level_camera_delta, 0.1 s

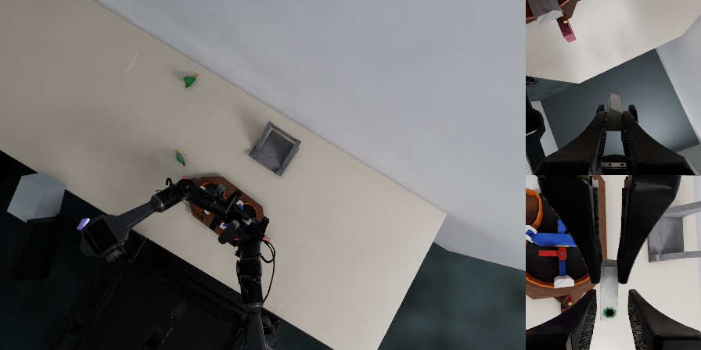R -41 1110 -73, 1 88 48, 57 -40 71, 29. L -72 1109 -52, 80 42 -43, 58 -39 71, 15. Camera 1314, -1 100 8, 100 1 0

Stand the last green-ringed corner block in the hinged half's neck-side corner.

R501476485500501501501 L499500503501499500485
